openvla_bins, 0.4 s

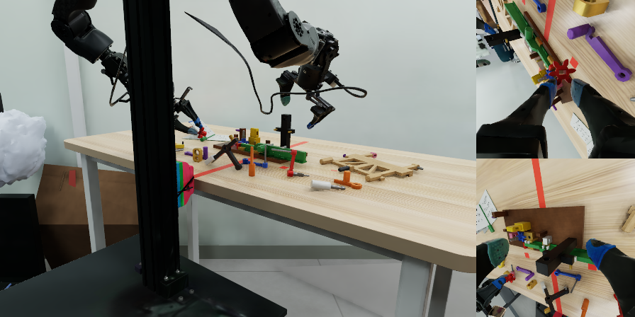R 159 -117 897, -14 67 73, 56 66 -50, 94. L -114 -82 942, 79 60 10, -59 72 37, 18. Camera 230, 0 -97 -25

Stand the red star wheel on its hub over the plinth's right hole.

129 129 127 127 129 128 253 139 125 130 103 84 99 0
